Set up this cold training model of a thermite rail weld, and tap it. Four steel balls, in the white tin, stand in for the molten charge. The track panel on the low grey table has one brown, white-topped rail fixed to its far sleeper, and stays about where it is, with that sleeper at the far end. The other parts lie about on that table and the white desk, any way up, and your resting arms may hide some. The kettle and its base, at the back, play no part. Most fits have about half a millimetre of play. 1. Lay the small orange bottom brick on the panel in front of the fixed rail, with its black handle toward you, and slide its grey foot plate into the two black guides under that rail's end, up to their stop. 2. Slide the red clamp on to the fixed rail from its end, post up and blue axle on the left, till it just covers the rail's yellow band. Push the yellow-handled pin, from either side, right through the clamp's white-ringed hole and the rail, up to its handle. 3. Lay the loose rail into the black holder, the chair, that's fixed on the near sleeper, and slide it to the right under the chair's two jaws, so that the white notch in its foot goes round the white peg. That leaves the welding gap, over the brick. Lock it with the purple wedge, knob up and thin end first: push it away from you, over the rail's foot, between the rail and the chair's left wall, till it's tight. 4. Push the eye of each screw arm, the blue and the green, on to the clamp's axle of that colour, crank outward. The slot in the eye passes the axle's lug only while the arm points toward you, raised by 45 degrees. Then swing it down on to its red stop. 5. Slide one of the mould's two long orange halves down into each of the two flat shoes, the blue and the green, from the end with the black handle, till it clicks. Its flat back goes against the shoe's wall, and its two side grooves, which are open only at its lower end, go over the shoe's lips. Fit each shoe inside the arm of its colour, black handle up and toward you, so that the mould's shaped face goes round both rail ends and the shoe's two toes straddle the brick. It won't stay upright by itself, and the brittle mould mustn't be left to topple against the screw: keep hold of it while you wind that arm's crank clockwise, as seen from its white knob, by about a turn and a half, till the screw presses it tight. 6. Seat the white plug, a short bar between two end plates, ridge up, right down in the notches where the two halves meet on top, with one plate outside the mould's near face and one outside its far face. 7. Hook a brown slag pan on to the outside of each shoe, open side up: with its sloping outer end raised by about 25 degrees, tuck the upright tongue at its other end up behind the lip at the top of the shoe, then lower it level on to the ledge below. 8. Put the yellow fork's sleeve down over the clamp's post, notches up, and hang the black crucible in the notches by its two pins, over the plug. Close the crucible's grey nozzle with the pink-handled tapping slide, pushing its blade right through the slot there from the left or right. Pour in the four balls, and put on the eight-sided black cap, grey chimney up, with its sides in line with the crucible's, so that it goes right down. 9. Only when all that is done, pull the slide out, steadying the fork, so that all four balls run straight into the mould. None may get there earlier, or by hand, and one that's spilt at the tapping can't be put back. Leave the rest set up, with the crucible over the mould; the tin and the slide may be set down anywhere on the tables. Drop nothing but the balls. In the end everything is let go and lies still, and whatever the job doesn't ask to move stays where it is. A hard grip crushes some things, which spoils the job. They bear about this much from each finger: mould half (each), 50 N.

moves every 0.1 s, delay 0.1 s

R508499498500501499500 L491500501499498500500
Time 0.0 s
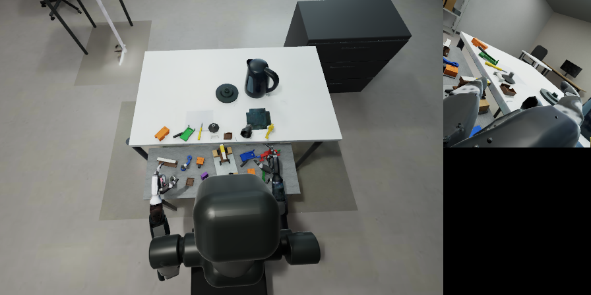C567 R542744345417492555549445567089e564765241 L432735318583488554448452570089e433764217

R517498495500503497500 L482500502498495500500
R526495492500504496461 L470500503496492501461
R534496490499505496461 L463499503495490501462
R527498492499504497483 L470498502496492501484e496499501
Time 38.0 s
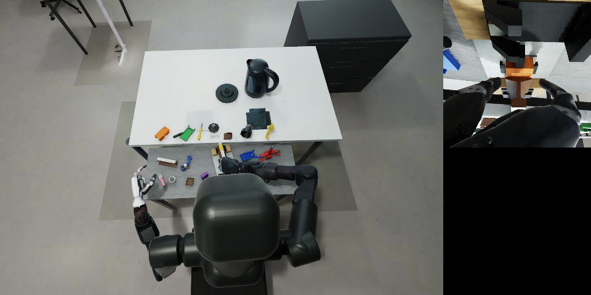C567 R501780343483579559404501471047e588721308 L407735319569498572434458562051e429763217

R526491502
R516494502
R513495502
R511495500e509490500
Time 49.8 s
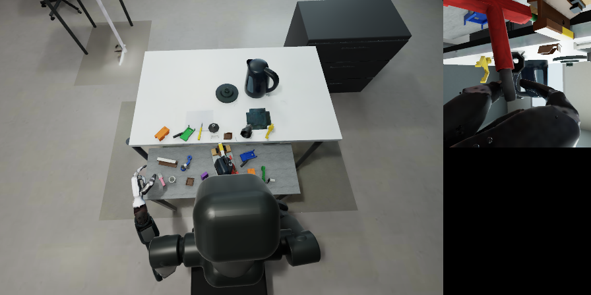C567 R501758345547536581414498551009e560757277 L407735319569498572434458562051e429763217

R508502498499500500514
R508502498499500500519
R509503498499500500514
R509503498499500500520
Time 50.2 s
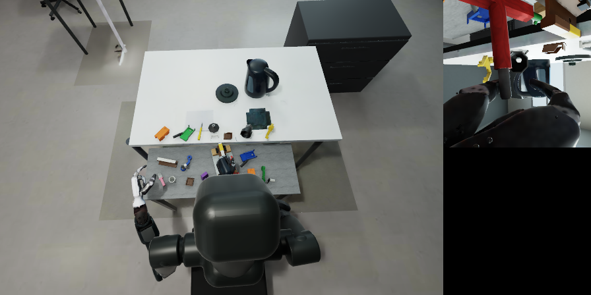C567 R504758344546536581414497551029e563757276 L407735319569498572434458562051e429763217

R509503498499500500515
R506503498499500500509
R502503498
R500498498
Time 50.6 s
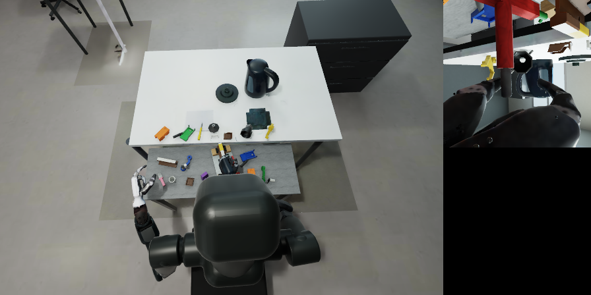C567 R507758344547536580414497551044e565757276 L407735319569498572434458562051e429763217

R499492498
R499484499
R499479500
R498473500
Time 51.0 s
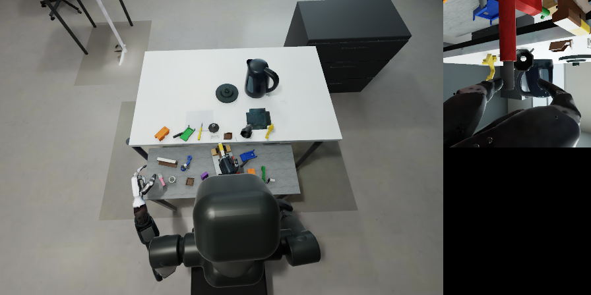C567 R507755344547537580414499551044e565757277 L407735319569498572434458562051e429763217

R498470500
R498479500
R496490501e500496508
R497499500
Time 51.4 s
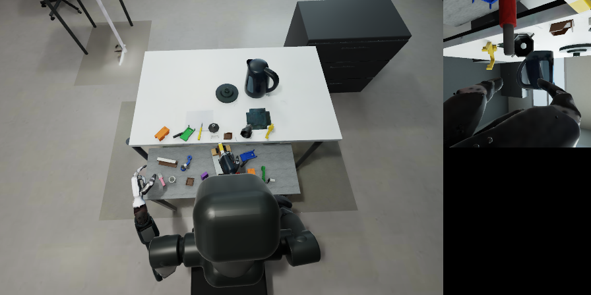C567 R508746344547537580414498551044e564755281 L407735319569498572434458562051e429763217

hold
hold
R499502499
R499502499
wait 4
R508499497499500507500 L509503500499503501500
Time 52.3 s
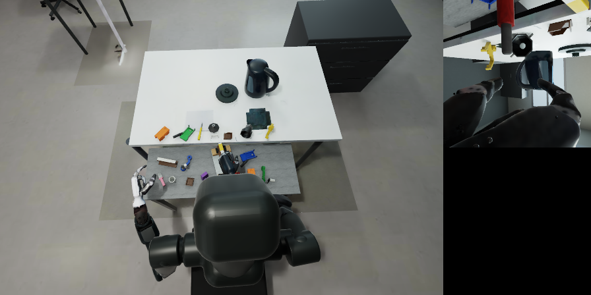C567 R507746344547537580414498551044e565754282 L407735319569498572434458562051e429763217

R517497495498500514500 L518506501498506503500
R525495494498501516500 L528510503497509505500
R528495494498502515500 L535511503496511506500
R521497495499501511500 L529509502497509505500
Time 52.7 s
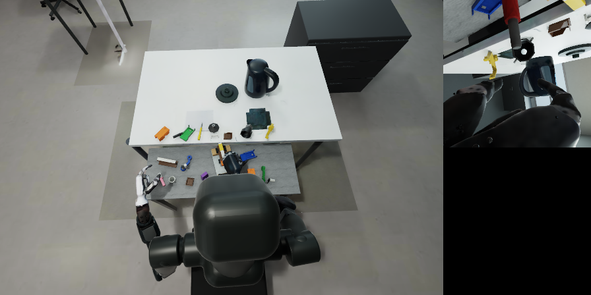C567 R512745343539548579415485551044e569755279 L414737320574503567441458568051e429763217

R520497495500501511500 L529509503497509505492
R520496494500501512500 L532511505495510506492
R522495494500502511500 L534509505495511506500
R522496494499501511500 L533508507495511506500
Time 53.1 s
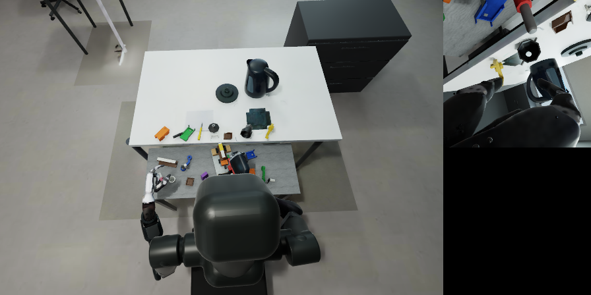C567 R519743341531555578420471552044e576756274 L426742322582513557453458578045e428763218

R521496495499500513500e518502478 L534509509495511506500
R521496495500501511500e516502479 L532508509495510506500
R521498494500501512500 L533506510495510506500
R520498494500500514500 L534506511495511507500
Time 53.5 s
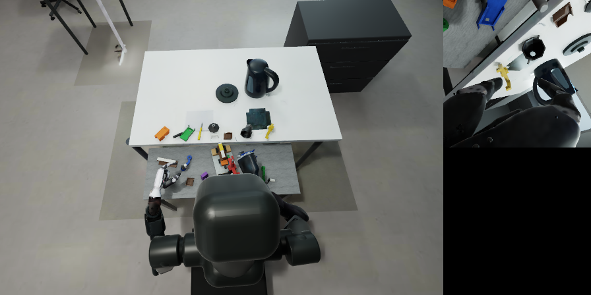C567 R525741340521561577426459553044e583756268 L438745326587523544467462586045e426763222

R519498495500501511500 L530504509496509506500
R520500495499501510500 L531503509495510507500
R518500495499499513500e508503471 L534504510494511508500
R517499496500500510500e501506472 L527501508496509507500
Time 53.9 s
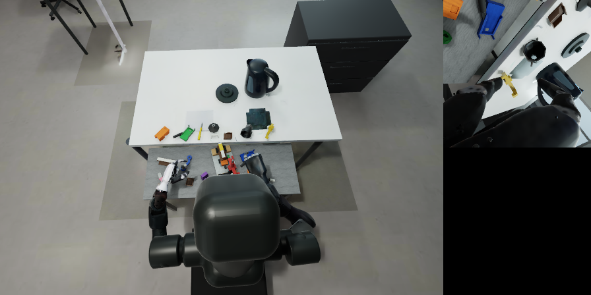C567 R530740338508565576434446553044e589756261 L450748330589534530481467593045e424763229

R517501495499501511500 L528501508496510507500
R514502494498499515500 L532504509494511509500
R513500496499500511500e499504477 L526502507496509507500e503500526
R518501497500502509500e495505475 L526500507497509506500e507501527
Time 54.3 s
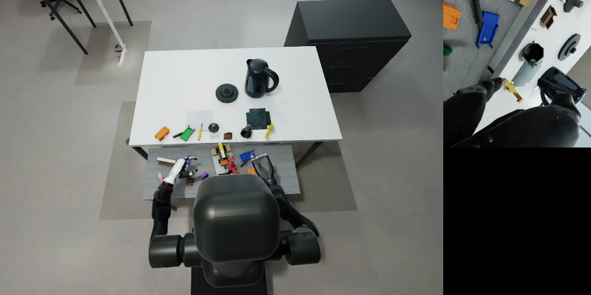C567 R535739337495567574444437553044e591757253 L461751333588545515497474596045e422763239

R515501495499501514500 L530504509495510507500
R513503495498501511500 L527502508496509505500
R515502496499501510500 L528503508497509506500
R515500497500501513500e494503479 L532508508495510508500e518500531
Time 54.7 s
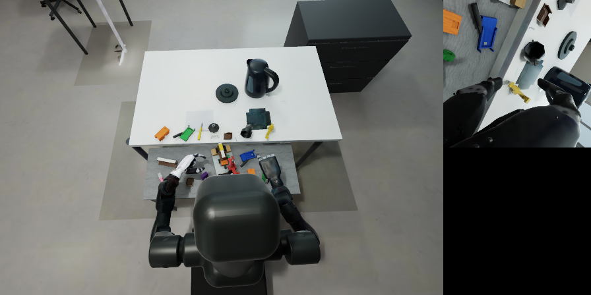C567 R540739336483566573455429554044e591758245 L470752336585553502510479597045e423762250

R517501497499502510500e491504480 L531508507495509506500e523501527
R515502496499502510500 L534504508497509504500
R513500496500501512500 L534508508496509506500
R514501496500501512500 L534510507496510506500e526498527
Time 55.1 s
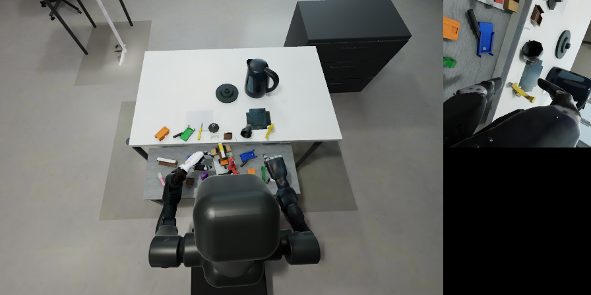C567 R545738336473564572467423556044e590758240 L481756339579561489523487596045e429762260

R517501496499501512500 L536509506497510506500e532498525
R518501495499502512500e496501484 L540508505496510505500
R517500496500502510500e494501486 L533506505497509505500
R518500495500502513500 L531507503498509506500
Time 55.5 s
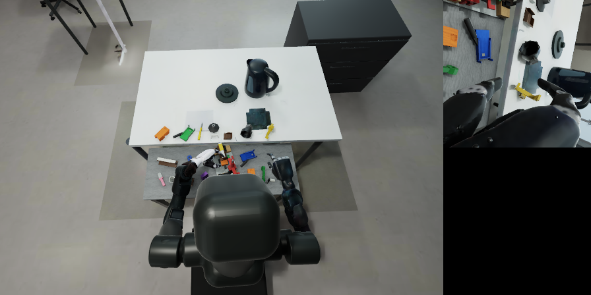C567 R551737335463559572482420557044e591758235 L494760342571566476536495593045e437761269

R520500494499502516500 L529508502499509507500e524494518
R525501494499502517500 L521504500499506504500e523498510
R525501493499502517500 L512499499
R526502494499502517500 L502499501
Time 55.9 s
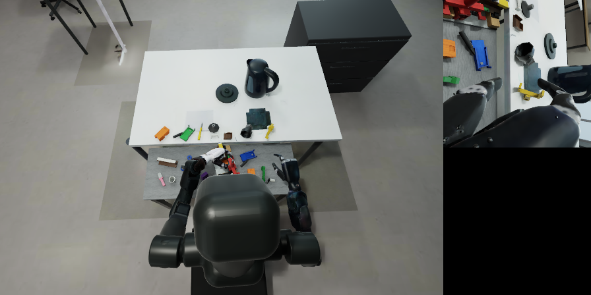C567 R558736333450550571502419559044e590757229 L504762343564570468545500589045e443759275

R525501493499502517500 L498501501
R526501494499502517500 L499501500
R526501494500502517500 L499501500e507501498
R526502495500502516500 Le508501498
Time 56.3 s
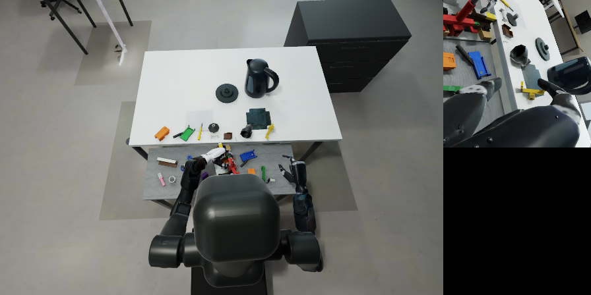C567 R567735331439537570524424560044e591756225 L503762343564570468544500590045e444759275

R526502496499502516500
R527501496500502517500 L501501499
R528500497501502517500
R526501497501502515500
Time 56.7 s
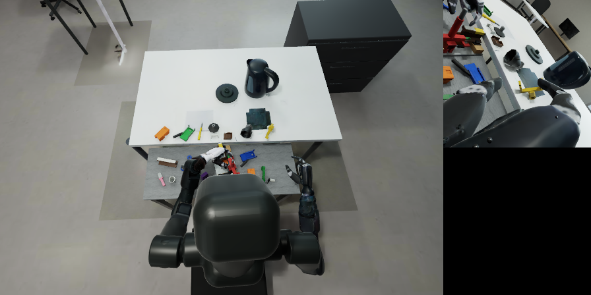C567 R576735330433521571543434561044e591756222 L503762344564570469544500590045e446759275

R522501498500502512500
R518500498500502509500
R512500499501501506500
R510500499501501504500
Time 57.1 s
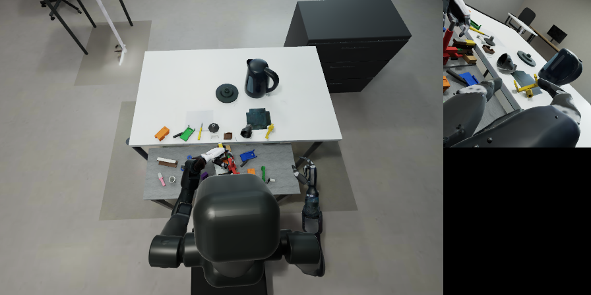C567 R584736330431510572555442560044e591755222 L503762343564570469544500590045e446759275

R509500499501501504500
R509498499501501504500 Le506501499
R509499499501501504500 Le506501499
R508499498501501504500
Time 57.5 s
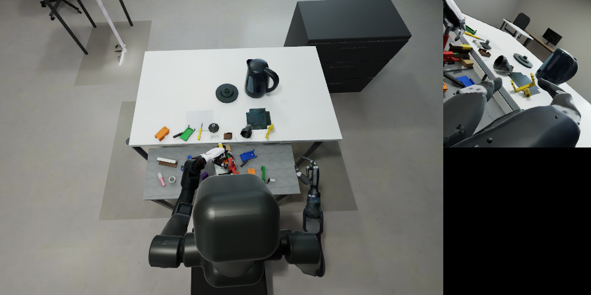C567 R587736330432505573560446559044e591755222 L503762343564570469544500590045e447760275

R508499498500501504500
R505499499
R503499499e495503501
Re495503501
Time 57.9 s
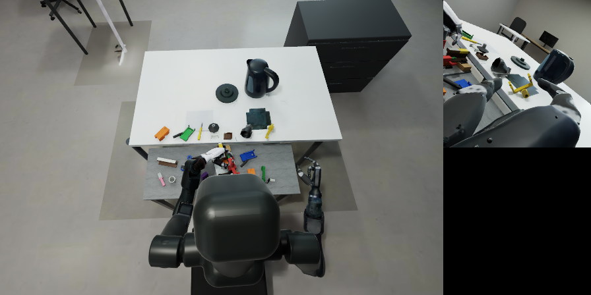C567 R589735330432502573562448559044e591755221 L503762343564570469544500590045e447760275

hold
hold
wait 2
L504505498
L508509496500501500500
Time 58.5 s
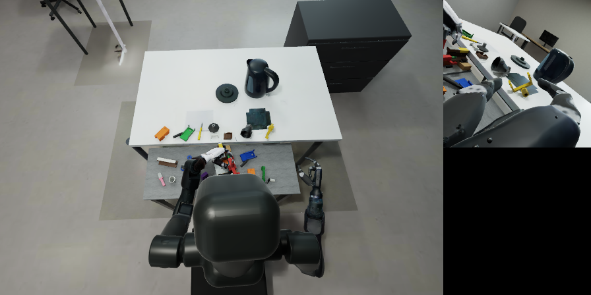C567 R590735329432502574562448559044e591756221 L503762343564570469544500590045e448760274

L510511494
L510510495
L508508496
L507506496
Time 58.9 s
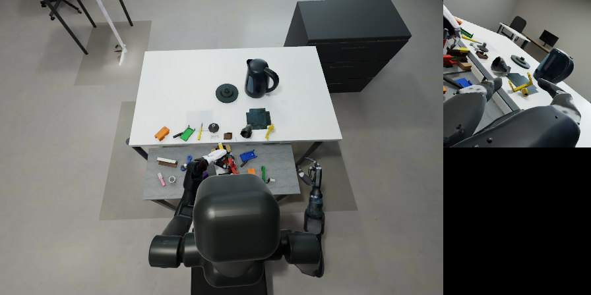C567 R590735329432502574562448559044e591756221 L506766342564570468545500589045e449761273

L504503498
L503501499
L501499500501500500460
L501499500501500500460
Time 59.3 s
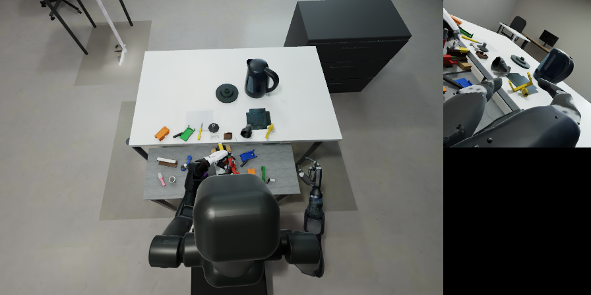C567 R590735329432502574562448559044e591756221 L507767341564570467545501589030e450761272

L501499500501500500488
L501499500500500500490
L501500500500500500490
L500500500500500500490
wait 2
L499496501
L498492502
L498486502
L499481502e506497506
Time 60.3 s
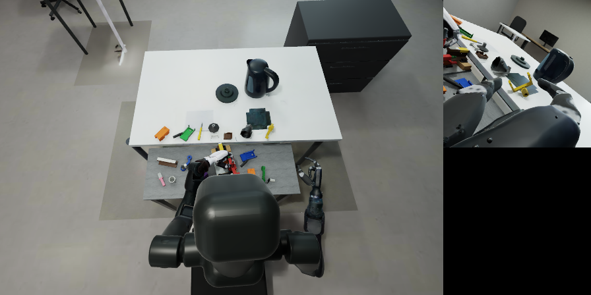C567 R590735329432502574562448559044e591756221 L507766341564570467545501589017e450761272

L500477502e506496508
L501474502
L501481503
L501490503
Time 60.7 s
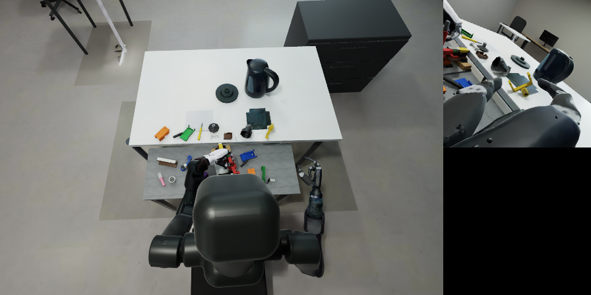C567 R590735329432502574562448559044e591756221 L507760341563571467545501589017e451760274

L500496502
L499497501
L499497501
L499497501
L500498501
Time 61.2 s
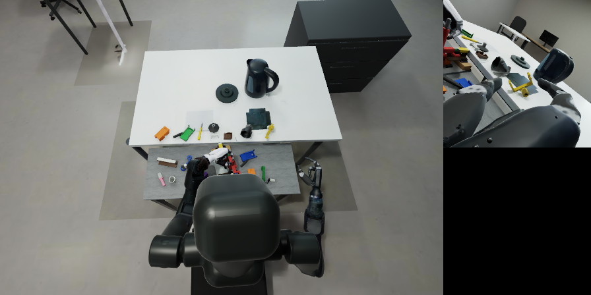C567 R590735329432502574562448559044e591756221 L507759341563571468545501589017e452759275

hold
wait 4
R493502508501501495500 L502495499506504499490
R487505515502501491500 L504491497511508498490
R480503520505500488500 L507487498514510498490
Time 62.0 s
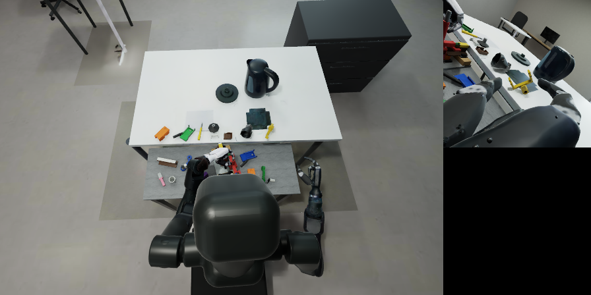C567 R589737331433506574560445558045e590756223 L508757341563571468548496587017e452759276

R475501521507500485500 L510486499513511499490
R475498517509499485500 L512484500513512499490
R476497513510498486500 L514483501514512499490e486491517
R480497509510499486500 L512485501514511499490e484490517
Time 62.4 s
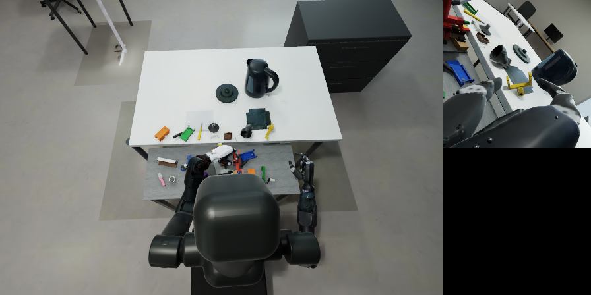C567 R580738337435514575545428552045e587759229 L513750340561574473560479577017e450758278

R481497507510499486500e518494510 L509488499514512501490
R482496504511498486494e540483508 L509487499513512500490
R483498502510496483494 L511485500513511500490
R487497500510496482500 L506491501508506500490
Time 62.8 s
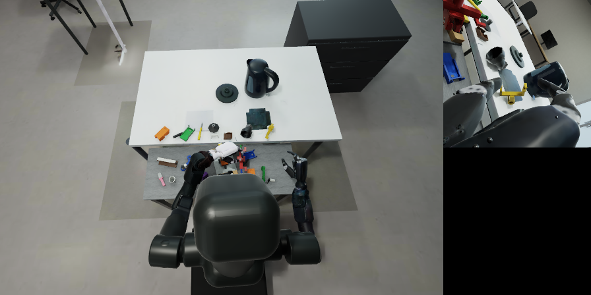C567 R571738339437513577533415542045e591758233 L517744340558578476570467563017e447755283

R488496500511497484500e533482514 L502497501503502500490e490494508
R487497500511496484500e528483515 Le488496505
R489498501511497483500 L497504501
R490498501511497484500 L498502501
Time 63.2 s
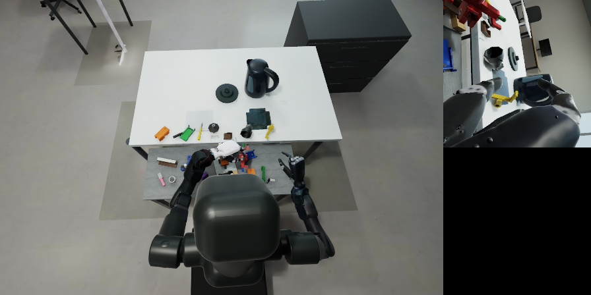C567 R565737338438515577508404526044e603751239 L519742340557579479573462557017e444753286

R489498500511497485500e516488515
R489499500510497485500e518486516
R491499501510497484500
R492500502510498484500 Le492497504
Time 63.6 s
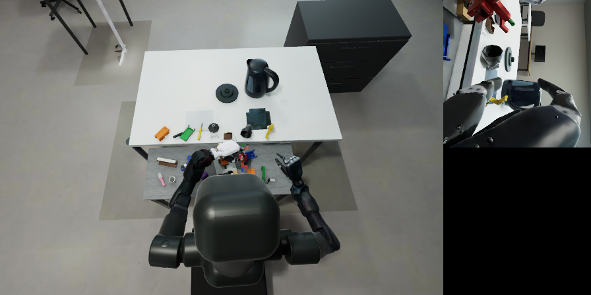C567 R561738337438516577490401512044e607748243 L519742340557580479573463557017e444752286

R492501503510498484500 Le492496504
R492502502510498484500e517484517
R492502503509498484500e519481518
R492503503509498482500
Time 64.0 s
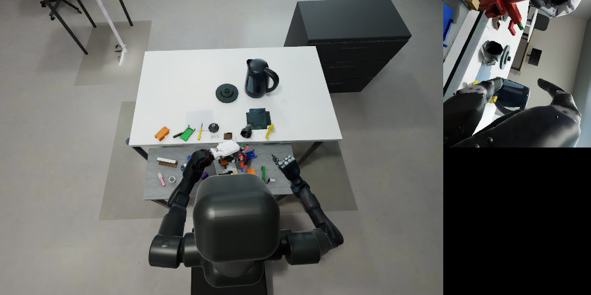C567 R556740337440518578466406496044e610745249 L519742340557580479573463557017e442752287

R493502504509499483500
R494502504509499484500
R493503503509499483500e511487513
R493502504509499483500e511486513 Le494497503
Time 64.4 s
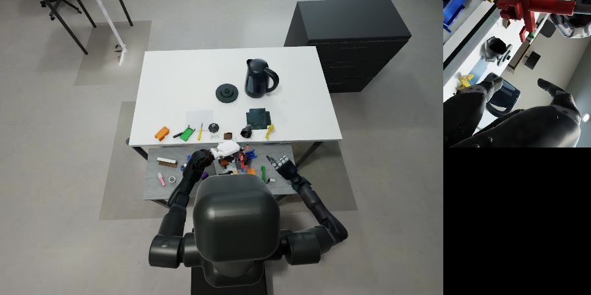C567 R553742338444521580445418484044e614741253 L519742340557580479573463557017e442752287

R492501503509498483500 Le493497503
R491499503509499483500
R489500502509499483500
R488499500510498484500
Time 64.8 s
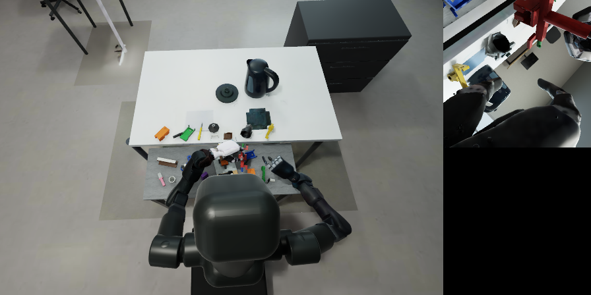C567 R549744339448523582428436473044e616738257 L519742340557580479573463557017e440751288

R487498499510498485500
R484497498510497485500
R482497496510496485500
R481497495510495485500
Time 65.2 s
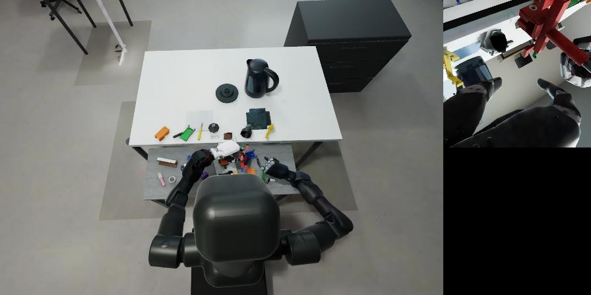C567 R544745338451522584417458463044e617735260 L519742340557580479573463557017e440751288

R480498494510494486500
R480499494510493486500
R480500494510493486500 Le495497503
R482500495511493486500 Le495497503
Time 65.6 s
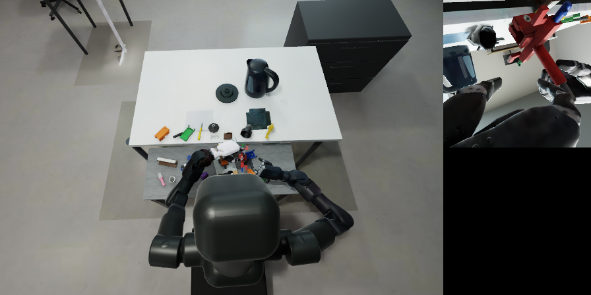C567 R536746336449520584414482452044e618733264 L519742340557579479573463557017e440751288

R482501496511493486500
R484503499510493486500
R485502500510494486500
R491500501507496491500
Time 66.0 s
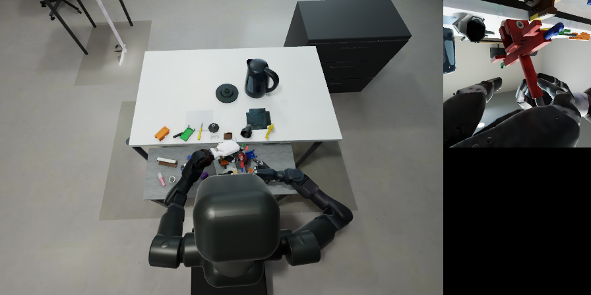C567 R530748334445517582418506443044e617732269 L519742340557580479573463557017e439750288

R493499501506496493500
R494502502507497491500
R493503502507497491500e501489514
R495500501504498495500e502490511
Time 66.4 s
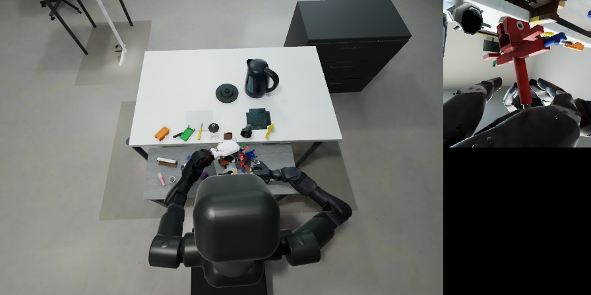C567 R527749334443515581422522441044e616730273 L519742340557580479573463557017e439750288

R497500503504498494500
R497501504506498492500
R495501505507498491500
R496501503505498494500
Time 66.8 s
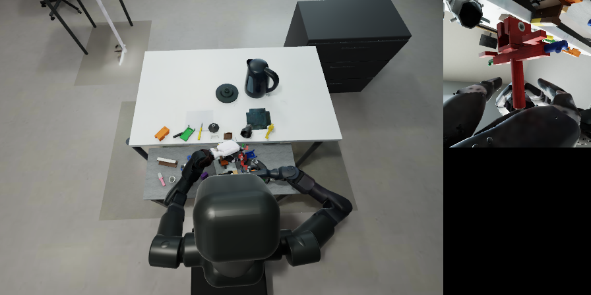C567 R525749336442514581426533441044e616727277 L519742340557580479573463557017e439750288

R498499502502499497500
Re502493505
Re502494503
hold
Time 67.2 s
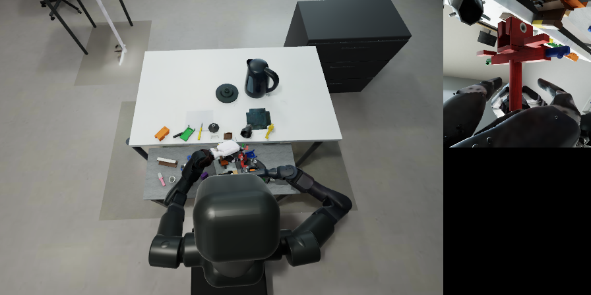C567 R524750336442514580428538442044e616726279 L519742340557580479573463557017e439750288

hold
hold
hold
hold
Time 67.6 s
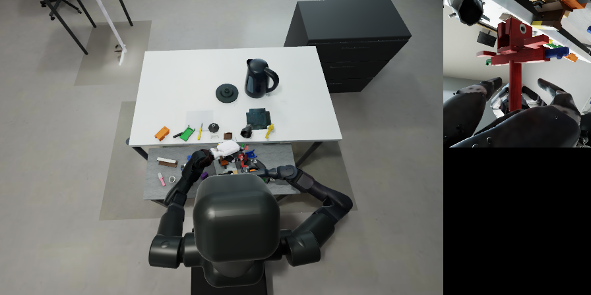C567 R524750336442514580428538442044e616725279 L519742340557580479573463557017e439750288

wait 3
R497501505
R494501509499500501500
R495501508
R493501506
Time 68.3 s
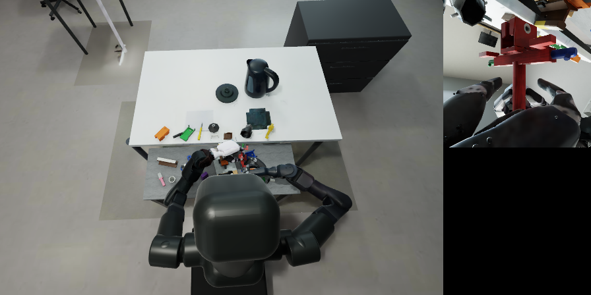C567 R524750338443514581428538442044e616725281 L519742340557580479573463557017e439750288

R494502506500499500500e496496510
R494502507e496495511
R496500505
R497499506
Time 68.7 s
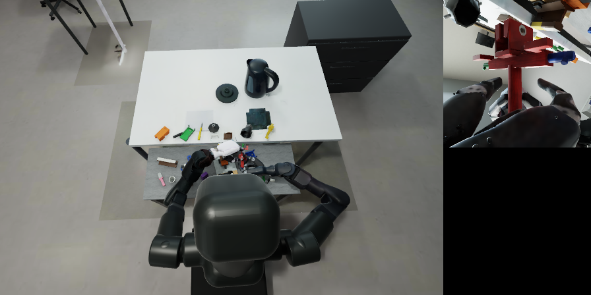C567 R522751340442515580429538441044e614725283 L519742340557580479573463557017e439750288

R495500507
R496501505
R497500502
R498500500
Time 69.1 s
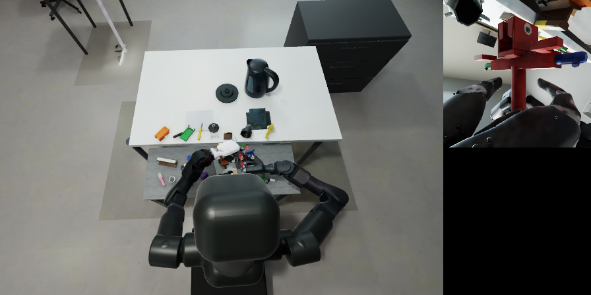C567 R521750342442514580428538442044e613725285 L519742340557580479573463557017e439750288

R498500500501500500460
R498500499501500500460e501495504
R498500499500500500487e501495504
R499500500500499500489
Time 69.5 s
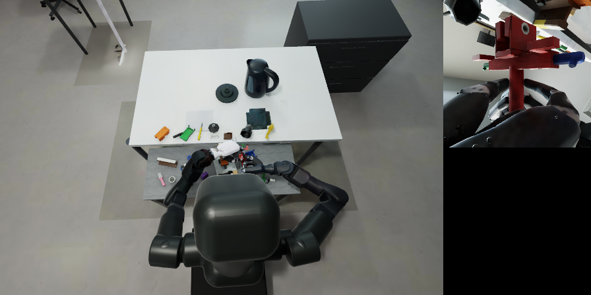C567 R521750342442514580428538442016e613724285 L519742340557580479573463557017e438750288

R499499500500499500489
R499499500500500500489
hold
hold
